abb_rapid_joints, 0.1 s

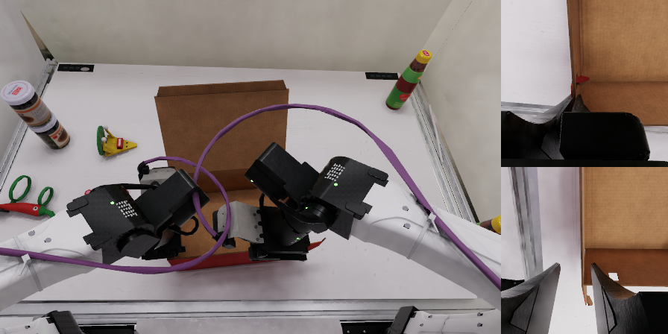R joints 51 84 71 -62 -16 -42, 160 -69 134, -6 35 -93, 100 9 -3, 35. L joints -50 75 55 -56 -18 -53, 175 138 99, 37 3 -93, 10 -100 0, 5. Camera -1 5 702, 51 -4 -86, -2 -100 4
T_ROB_R: MoveAbsJ [51.3,84.4,70.9,-61.6,-15.6,-41.7], vmax, fine, tool0;
T_ROB_R: g_MoveTo 35.2;
T_ROB_L: MoveAbsJ [-50.0,75.5,55.4,-56.4,-17.7,-53.3], vmax, fine, tool0;
T_ROB_L: g_MoveTo 5.0;

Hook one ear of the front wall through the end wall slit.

T_ROB_R: MoveAbsJ [51.3,83.5,72.0,-62.2,-15.2,-42.3], vmax, fine, tool0;
T_ROB_R: g_MoveTo 35.6;
T_ROB_L: g_MoveTo 0.0;
